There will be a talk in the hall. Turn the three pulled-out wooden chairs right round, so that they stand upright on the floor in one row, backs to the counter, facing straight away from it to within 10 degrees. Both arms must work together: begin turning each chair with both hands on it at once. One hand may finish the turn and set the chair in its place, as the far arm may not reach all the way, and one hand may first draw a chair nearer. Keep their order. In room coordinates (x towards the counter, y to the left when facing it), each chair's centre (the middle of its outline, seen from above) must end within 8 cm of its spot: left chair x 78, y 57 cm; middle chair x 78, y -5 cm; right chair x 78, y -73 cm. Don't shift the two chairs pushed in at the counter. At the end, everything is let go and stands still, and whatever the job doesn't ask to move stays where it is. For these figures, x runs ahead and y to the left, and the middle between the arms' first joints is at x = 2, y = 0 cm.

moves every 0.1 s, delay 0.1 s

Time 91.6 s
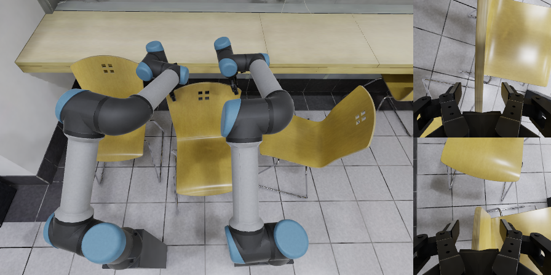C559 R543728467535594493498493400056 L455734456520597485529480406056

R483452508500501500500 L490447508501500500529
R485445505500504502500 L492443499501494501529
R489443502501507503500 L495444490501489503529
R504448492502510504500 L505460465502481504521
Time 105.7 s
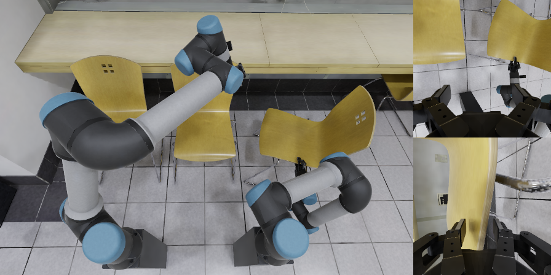C559 R652822403509535593497594466037 L526672416534594501594466502085

R500500499500500500468
R500500499500500500474
R500500500
R500500500500500500504
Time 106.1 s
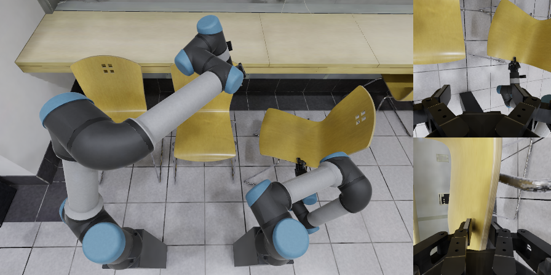C559 R651821404509534594497594466020 L526672416534594501594466502085

R501500500
R501499499
R501499499
R501498498
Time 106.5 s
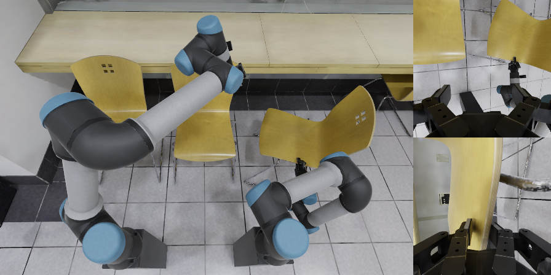C559 R651821404509534594497594466023 L526672416534594501594466502085

R501498498
R501498498
R502498499
R502498499
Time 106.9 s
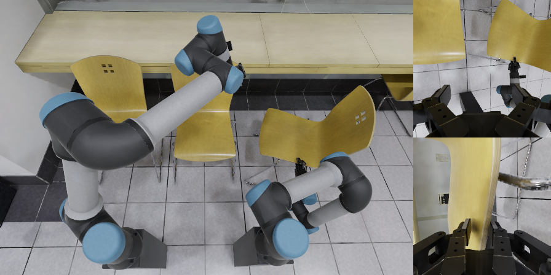C559 R651821403509534594497594466025 L526672416534594501594466502085

R502497500
R502497500
R502497500
R502498500
R502498501
R502498501
R501498501
hold
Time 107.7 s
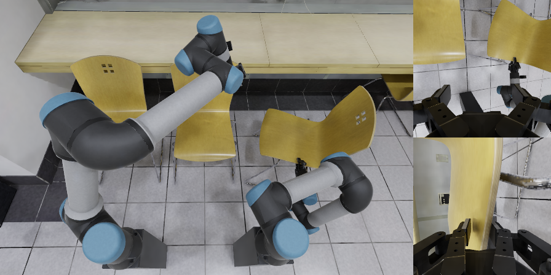C559 R652820403509534594497594466025 L526672416534594501594466502085

hold
hold
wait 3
R500502500500500500495
R500502500500500500495
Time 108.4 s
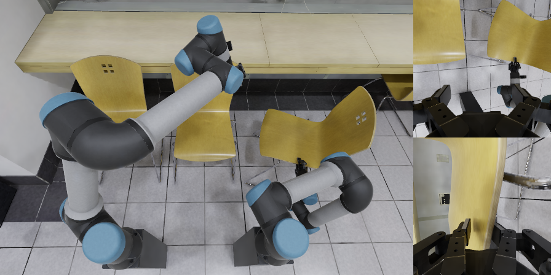C559 R652820403509534594497594466025 L526672416534594501594466502085

R500502500500500500495
R499503500
R499502500
R499502499
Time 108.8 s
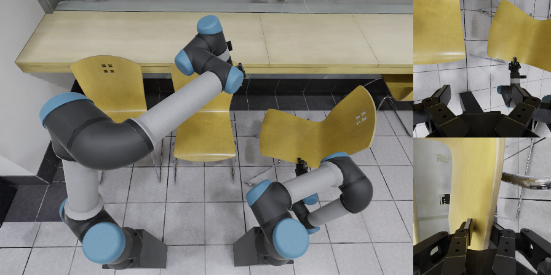C559 R652820403509534594498594466021 L526672416534594501594466502085

R499502499
R499502499
R499502500
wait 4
R499501500500500500483
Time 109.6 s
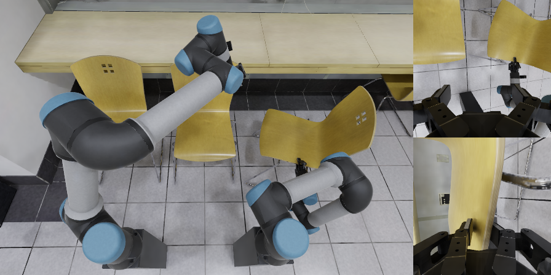C559 R652820403509534594497594466021 L526672416534594501594466502085

R499501500500500500483
R499501500500500500483
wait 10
R499500496
R498500492
R498500487
R497500483
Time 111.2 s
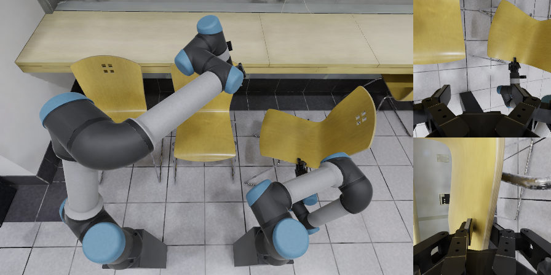C559 R652820403510534594498594466020 L526672416534594501594466502085

R497500480
R497500477
R497500475500499500490
R497500474
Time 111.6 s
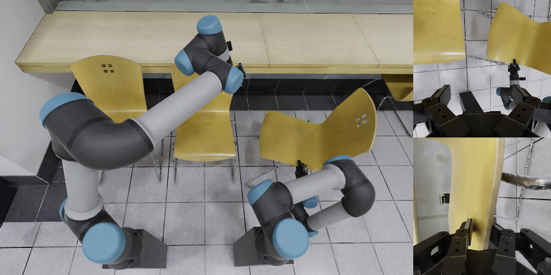C559 R651820398509534594498594466020 L526672416534594501594466502085

R496500472
R496500471
R496500469
R496500468500499500490
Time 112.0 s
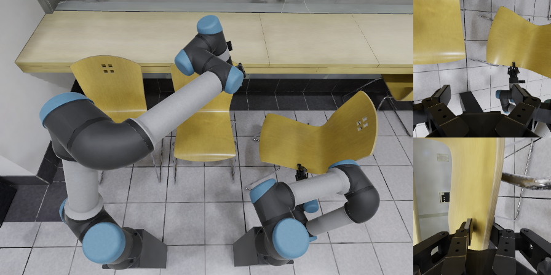C559 R650820391509534594498594466020 L526672416534594501594466502085

R496500467
R496500467
R495500467500499501490
R495500466
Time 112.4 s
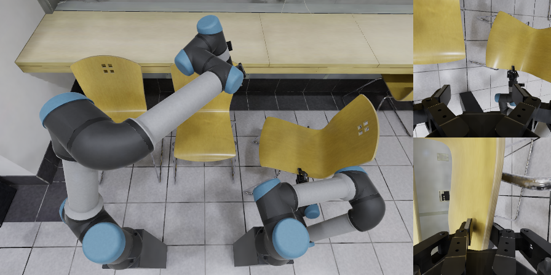C559 R649821385508534594499594466020 L526672416534594501594466502085

R495500466
R495500466500499501490
R495500466
R495500467
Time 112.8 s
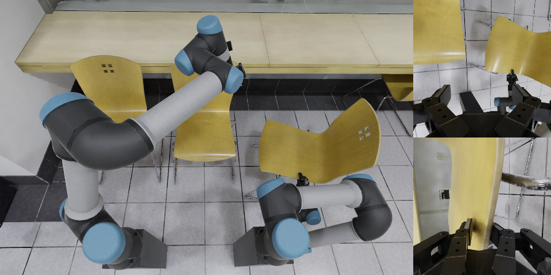C559 R648821377507534594498594466020 L526672416534594501594466502085

R496500467500499500490
R496500466
R497500466
R497500466
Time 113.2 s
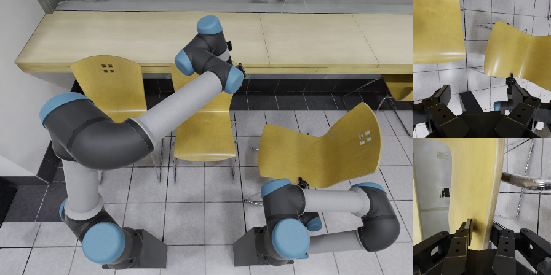C559 R647821369506533594499594467020 L526672416534594501594466502085

R496500466499499500490
R496500466
R496500466
R496500466
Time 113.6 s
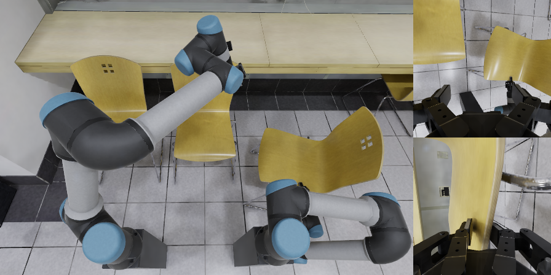C559 R646821361505533594499594467020 L526672416534594501594466502085

R495500466500499500490
R495500466
R495499466
R495499466499498500490
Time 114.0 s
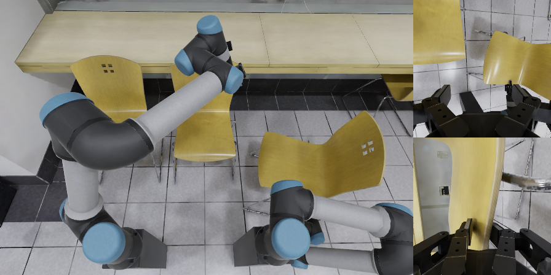C559 R645821353505533594499594467020 L526672416534594501594466502085

R495499466
R495499466
R495499467
R495499467
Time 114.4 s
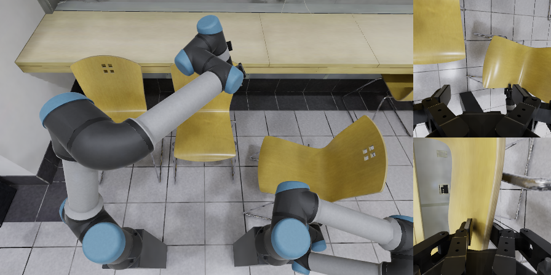C559 R644821345504534594500594466020 L526672416534594501594466502085

R495499467500498500490
R495499466
R495499466
R495499466
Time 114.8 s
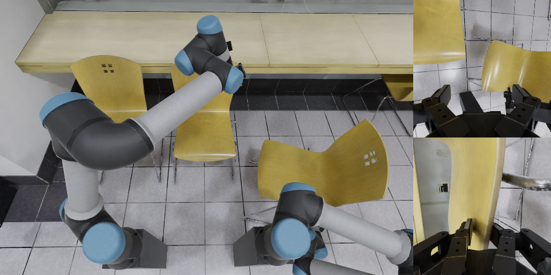C559 R643821338503534594500594466020 L526672416534594501594466502085

R495499466
R495499466
R495499466500498500490
R495499466
